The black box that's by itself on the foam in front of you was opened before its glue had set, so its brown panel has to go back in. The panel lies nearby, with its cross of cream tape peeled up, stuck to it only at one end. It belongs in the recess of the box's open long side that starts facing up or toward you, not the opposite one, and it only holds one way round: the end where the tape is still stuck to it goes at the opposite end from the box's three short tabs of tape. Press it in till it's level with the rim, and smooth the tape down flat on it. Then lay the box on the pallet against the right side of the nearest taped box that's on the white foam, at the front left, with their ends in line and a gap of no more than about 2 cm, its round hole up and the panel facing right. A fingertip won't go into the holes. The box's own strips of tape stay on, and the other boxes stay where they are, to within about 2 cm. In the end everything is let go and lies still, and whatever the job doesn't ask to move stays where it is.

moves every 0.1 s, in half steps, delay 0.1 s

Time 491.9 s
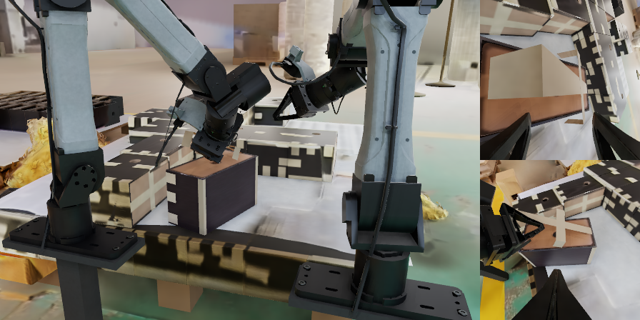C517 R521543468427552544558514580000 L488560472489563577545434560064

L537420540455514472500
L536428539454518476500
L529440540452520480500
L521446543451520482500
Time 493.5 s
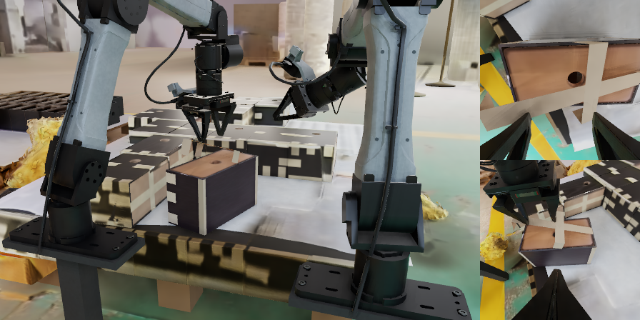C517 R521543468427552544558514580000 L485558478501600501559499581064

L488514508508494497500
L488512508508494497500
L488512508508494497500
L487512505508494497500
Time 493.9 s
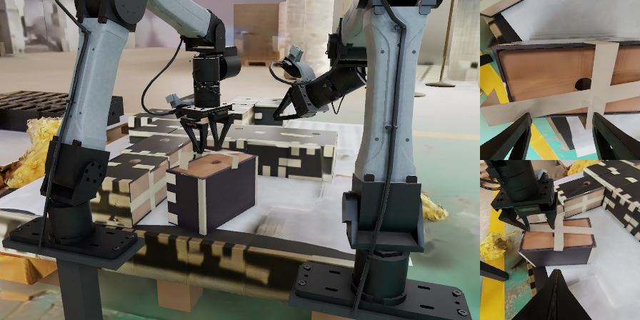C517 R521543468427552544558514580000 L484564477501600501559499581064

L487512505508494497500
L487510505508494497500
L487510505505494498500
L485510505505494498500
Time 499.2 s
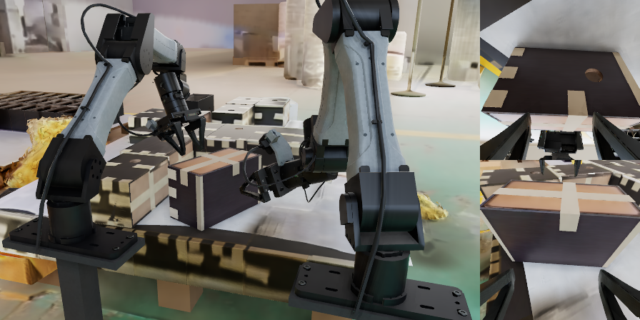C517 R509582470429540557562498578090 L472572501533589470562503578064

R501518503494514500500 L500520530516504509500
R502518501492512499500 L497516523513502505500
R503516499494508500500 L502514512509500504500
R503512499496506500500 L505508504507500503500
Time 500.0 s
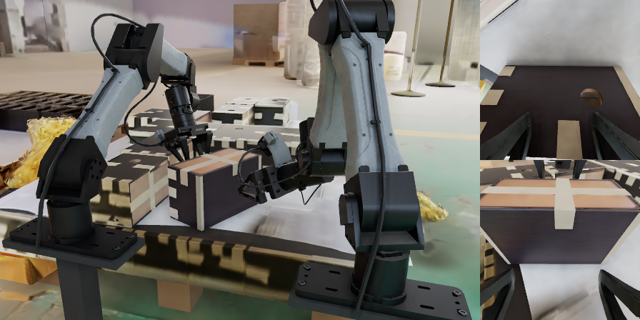C517 R509584471432541561567500575090 L474582502527592471566505575064

R501506498 L504470517513498499500
L503470519513498499500
L504468517513498499500
L503466514513498501500
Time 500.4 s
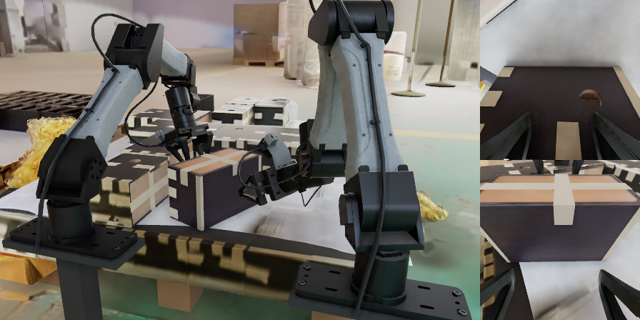C517 R510585470433542561567501574090 L474582502527592471566504575064

L503468512511498500500
L502474510507498499500
L500490504
hold
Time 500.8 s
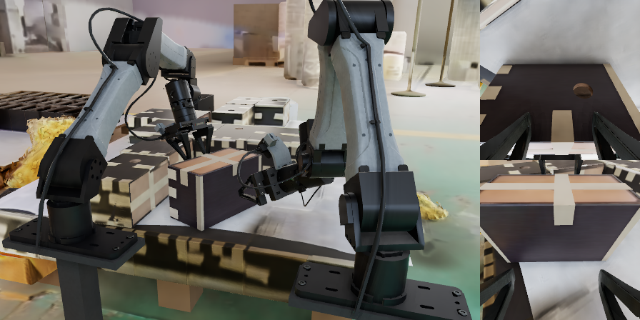C517 R509585470433542561567501574090 L474578504527593476565501576064

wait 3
L505502493498502499500
R500502500 L512502488496504498500
L515502485
L518502484
R500502500 L520496483
L520490483
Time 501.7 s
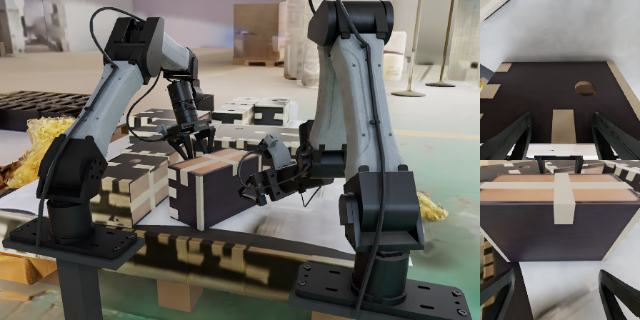C517 R509585470433542561567501574090 L476579502527593474566502575064

R500502500 L524480480
R500502500 L527472477
R499502502 L539466469
R499504502 L549462460
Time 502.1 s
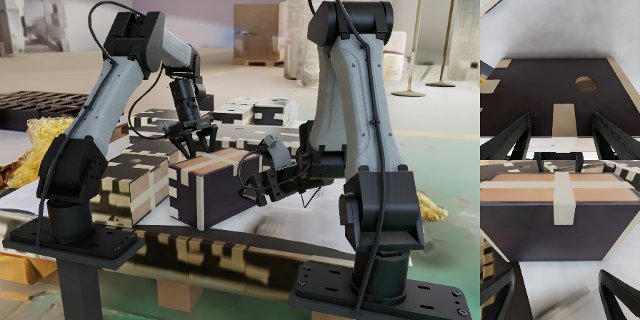C517 R509585470433542561567501574090 L477577501526594476566501575064

L556464454496500494500
R499500502 L557466452496500494500
R504504500 L557472452496500494500
R509508495 L557478452494500493500
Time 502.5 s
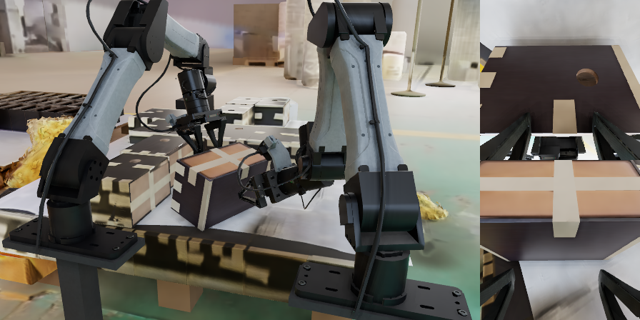C517 R510586470433542561567501574090 L483571495525594477566501575064

R514516488 L558482451493500495500
R519522482 L558486451493500495500
R519526480 L552492455493498495500
R526530480 L546496459493498495500
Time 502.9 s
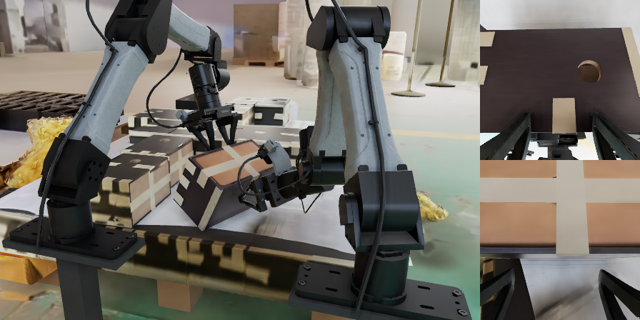C517 R510588469432542561567500574090 L491567489525594477567501574064

R527534483 L514472482495498496500
R526540480 L487444505497500497500
R524548480 L476434505507514499500
R524550480 L475442509520526498500
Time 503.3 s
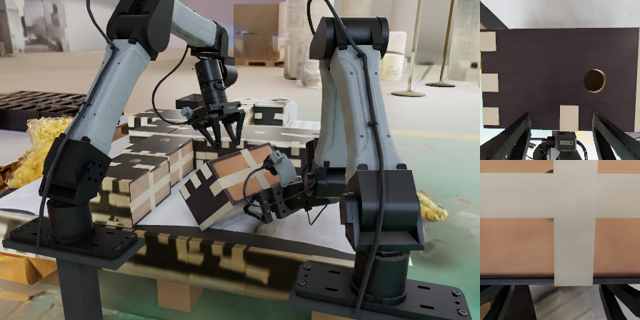C517 R513595466433542561567501574090 L494563485525593474567503574064

R521544487 L472460490525538502500
R518538493 L468468478526544506500
R515528495 L466476473527546509500
R513516501506496500500 L470480474526548511500
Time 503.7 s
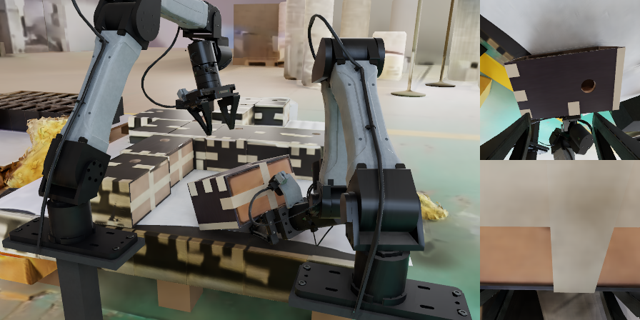C517 R516605462433544560568502573090 L489554483522596482577494563064

R514500504506496500500 L470482472526550511500
R520500500 L472482475526550511500
R527500492 L470480474526550511500
R532500485 L470480474527550514500
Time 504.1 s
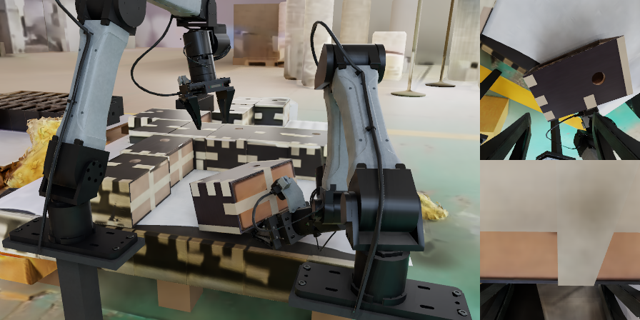C517 R517606462432543560567501575090 L485550479516598492589489543064

R535500478 L472480475527548514500
R534498475 L472482475527548514500
R532494475 L472482475524548515500
R528488475 L470482474524550515500
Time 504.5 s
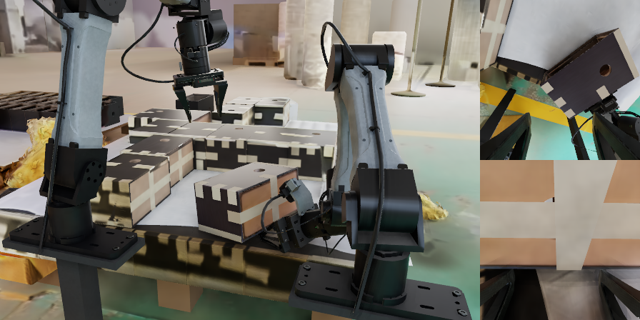C517 R521606459432542560566500575090 L481545474512599505597488521064

R520470483 L471482477524550515500
R513452490 L472482475526550515500
R507440499 L473482476526548515500
R507432509509502499500 L473484476526548515500
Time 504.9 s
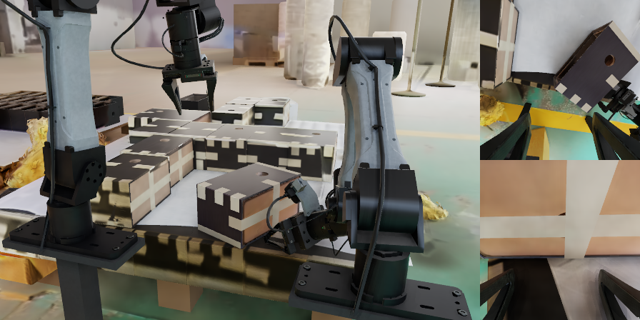C517 R523604454432544558566504575090 L477540469510598517599490497064

R507448509509502499500 L474486480522546516500
R506468507506502500500 L477490482519542517500
R507480505 L486498492512530514500
R507482505 L493506497504520510500
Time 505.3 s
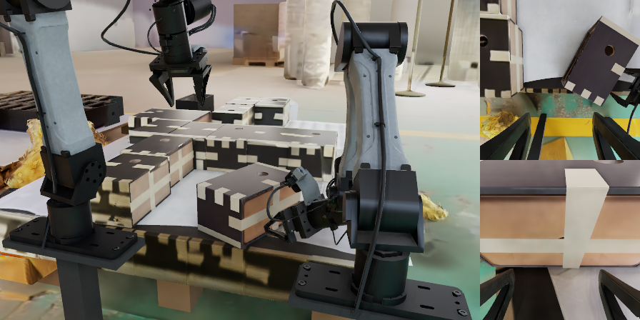C517 R523599455432543559566501575090 L473536465511595528597496477064

R506482507 L497512503501512509500
R506482507 L499512502500508506500
R506484507 L499512502498506506500
R505490504 L499510502498504506500
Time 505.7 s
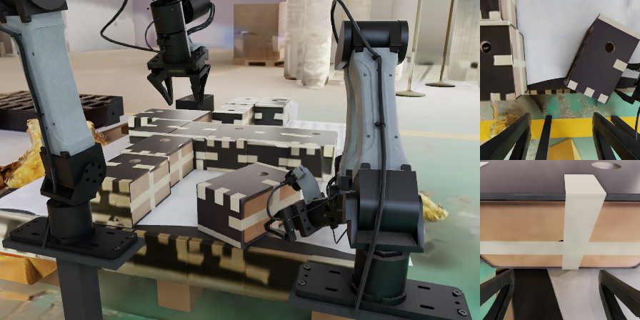C517 R523597455432542560566501575090 L473535465510595529596498472064

R506496502 L499510502
R504498500 L501510503
L502510501
L502508501
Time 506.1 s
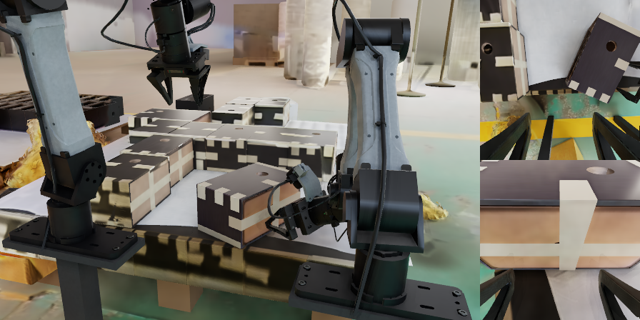C517 R524596456433542561567500574090 L473536465509595529595500470064

L500506500
hold
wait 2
R499498517
R501496533500502500500
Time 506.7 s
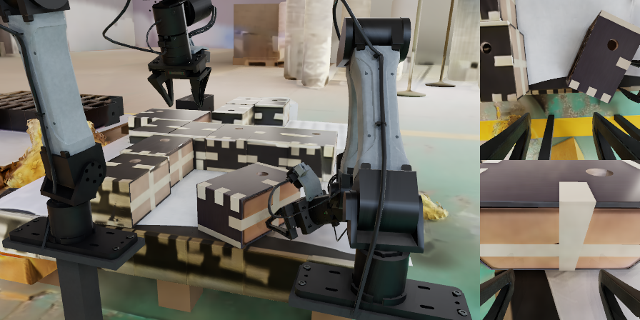C517 R524597456432542560567501574090 L473536465509596528595500470064

R498492545
R493492547
R488496543503492497500
R486500544502484496500
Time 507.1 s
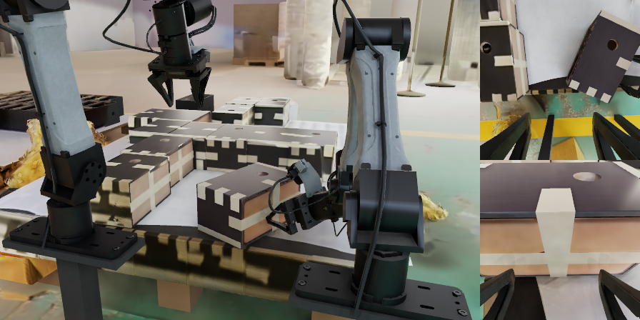C517 R524596460433542560568503574090 L473536465509596528595500470064

R479496543506476496500
R475490544512470497500
R472490540516468498500
R469490541518466499500
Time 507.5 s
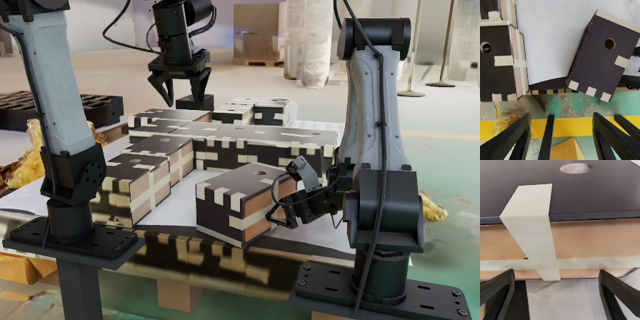C517 R524597466428545553562507578090 L473536465509596528595500470064

R466494535516464498500
R463500532513462499500
R459504530513462499500
R455506529515462500500
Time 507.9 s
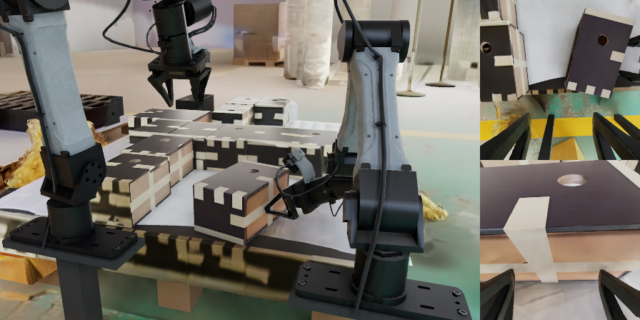C517 R522595472422545543551507586090 L473536465509596528595500470064

R452508525515460500500
R451510523515460500500
R449510522517460501500
R448510521516460503500
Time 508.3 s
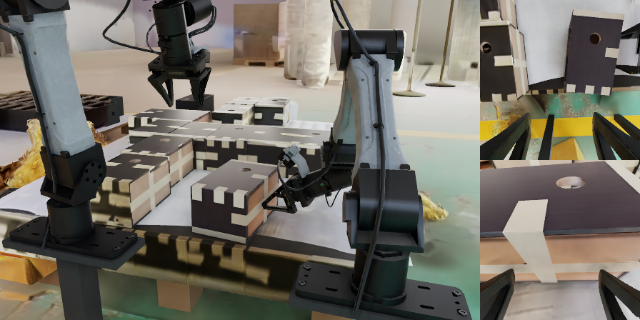C517 R519594476416545531538507592090 L473536465509596528595500470064

R431512519516468503500
R412512517518476503500
R399514512509482504500
R393518507498488504500
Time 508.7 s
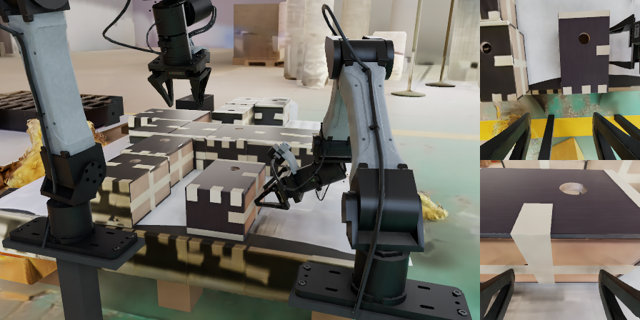C517 R513593481413543525527498596090 L473536465509596528595500470064

R421524501494492504500
R450526496490496502500
R473530493490498502500
R478530495493498501500
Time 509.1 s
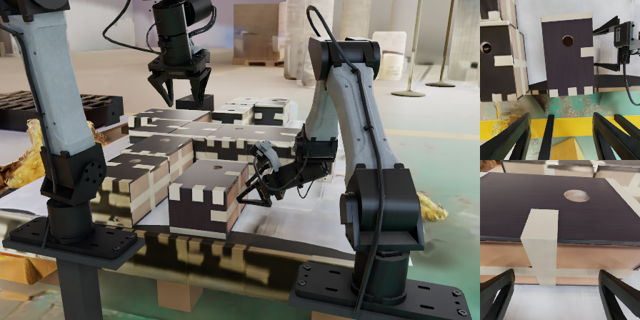C517 R504592482412542523524497597090 L473536465509596528595500470064

R479530493494496500500
R477528493494496500500
R479526493496496498500
R482526490494496498500
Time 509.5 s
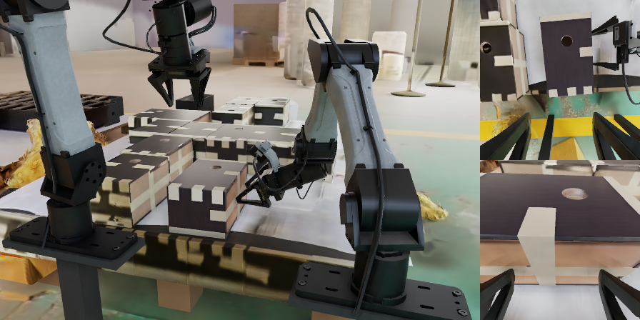C517 R503593482412541522524499597090 L473536465509596528595500470064

R487514495
R496500500
R499494502
R501494503
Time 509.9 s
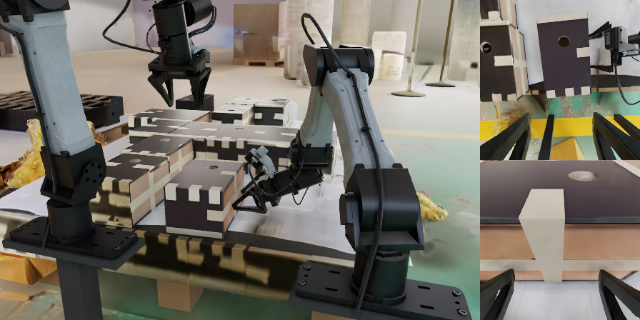C517 R501596481412543520523501597090 L473537465509596528595500470064

R501494503
R501494503
R501494503
R501494503
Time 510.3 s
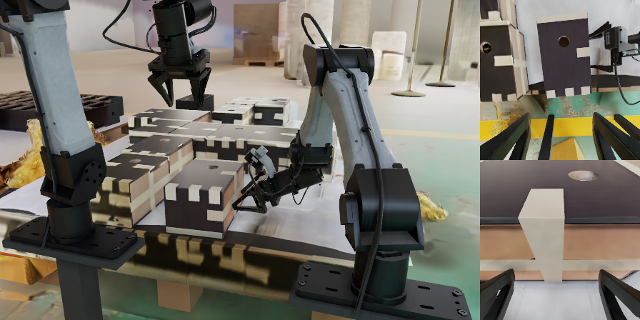C517 R501596481412543520523502597090 L473537465509596528595500470064

R501494503
R501496503
R499496502
R474494504502502501500
R447494508502504501500
R430498505497506501500
R432508497487508501500
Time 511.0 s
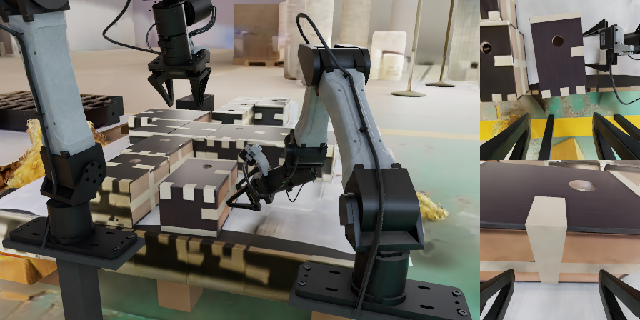C517 R496594484411541522521494597090 L473537465509596528595500470064

R450516494482512501500
R464520493480512500500
R473526493481512499500
R479528493481512499500
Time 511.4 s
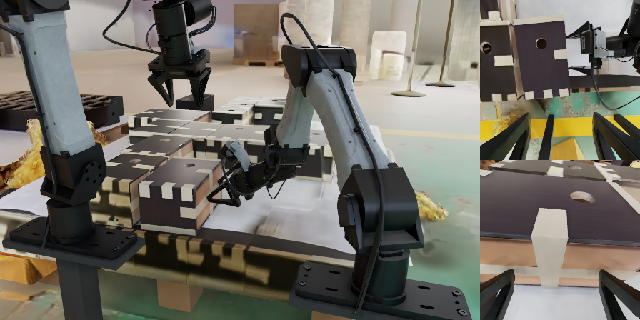C517 R486592485411540523522493597090 L473537465509596528595500470064

R486528492484510497500
R495528491484508497500
R502530490486508496500
R502528490488506497500
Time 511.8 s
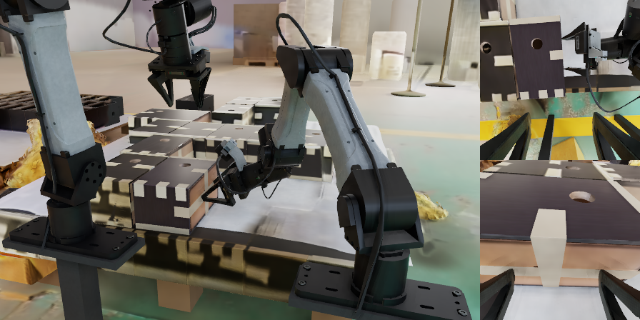C517 R483592485411540524524496597090 L473537465509596528595500470064

R502530490488506497500
R502528490488506497500
R502528490491506496500
R504526491491504496500
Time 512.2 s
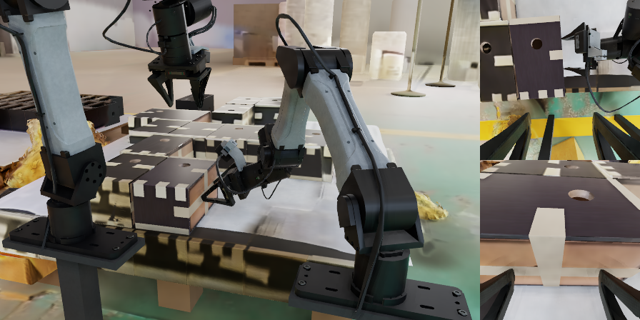C517 R483593485412540524525498597090 L473537465509596528595500470064

R503520493494502498500
R506502500
R509492504
R508490506
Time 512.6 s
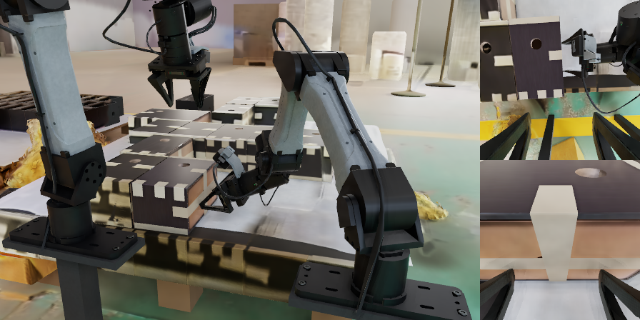C517 R482597483413543523526501596090 L473537465509596528595500470064

R508490506
R507490505
R505490504
R503490503
R501490503
R501490503
R501490503
R526484496
R550476491
R573452485
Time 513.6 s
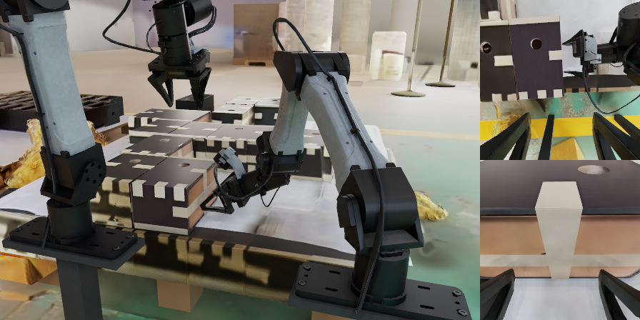C517 R484598482412543522526504597090 L473537465509596528595500470064

R584422492511500500500
R567404496514498502500
R550406499517496501500
R524436499514494502500
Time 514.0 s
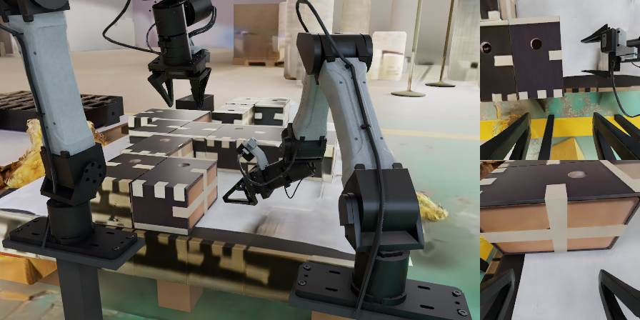C517 R497590479413544523528506596090 L473537465509596528595500470064

R509464499513496501500
R503484499508496501500
R502488501
R500484504
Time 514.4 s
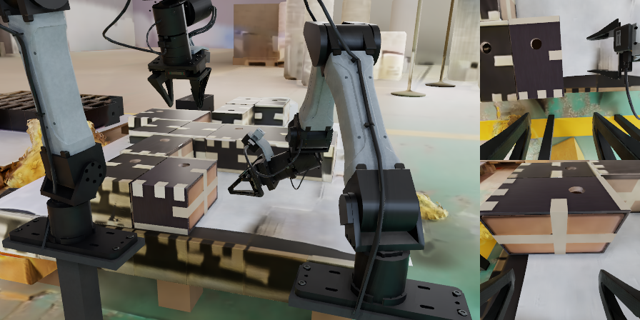C517 R499585478413543523526503596090 L473537465509596528595500470064

R502484505
R502484505
R502486505
R502488505
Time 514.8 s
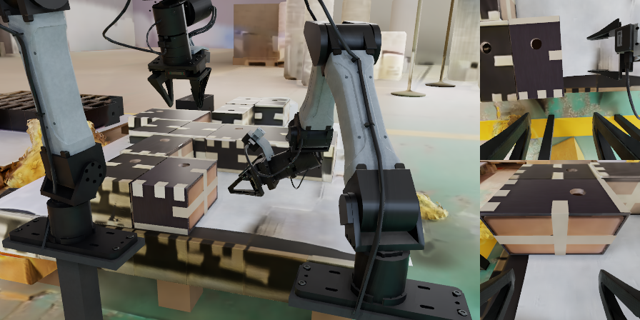C517 R499585478412543523526502597090 L473537465509596528595500470064

R500494504
hold
hold
hold
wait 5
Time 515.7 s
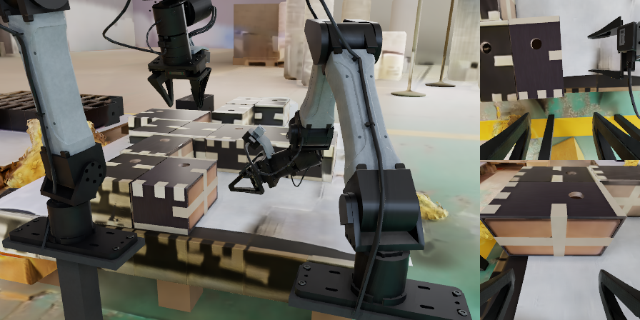C517 R500584479412542523526501597090 L473537465509596528595500470064

hold
hold
hold
hold
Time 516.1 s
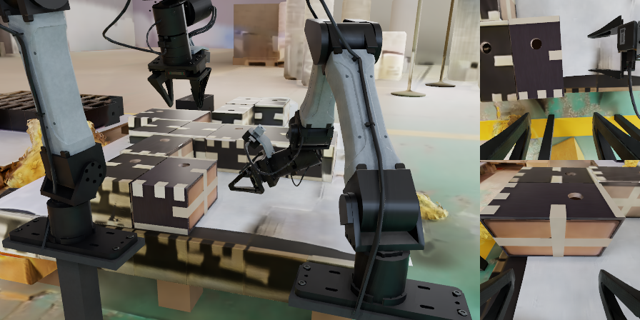C517 R499583479412542523526500597090 L473537465509596528595500470064

hold
hold
hold
hold
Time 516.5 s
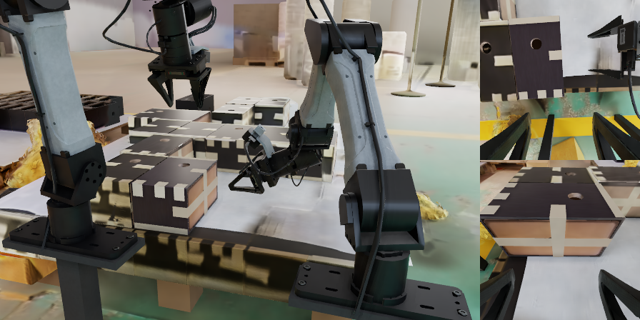C517 R499583479412542523526500597090 L473537465509596528595500470064

hold
hold
hold
hold
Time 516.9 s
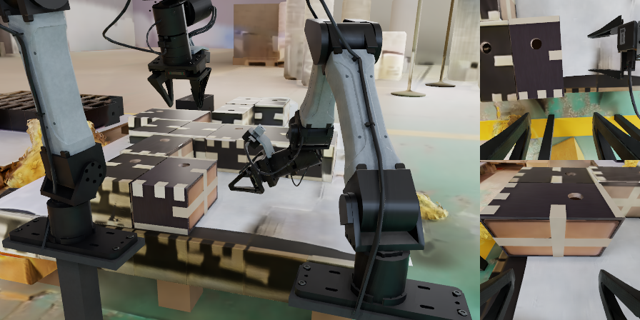C517 R499583479412542523526500597090 L473537465509596528595500470064

done
